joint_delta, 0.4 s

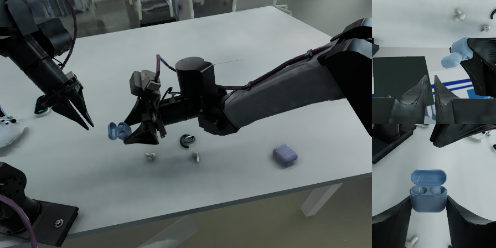R joints 61 146 102 40 -51 -17, 197 223 100, -39 92 -5, 89 39 24, 45. L joints -3 81 59 -74 25 -45, 175 297 143, -12 -41 -90, 69 -69 22, 9. Camera -85 -7 427, 68 21 -70, 19 -98 -10

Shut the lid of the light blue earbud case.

R500500500500500500483 L471677537501501513499
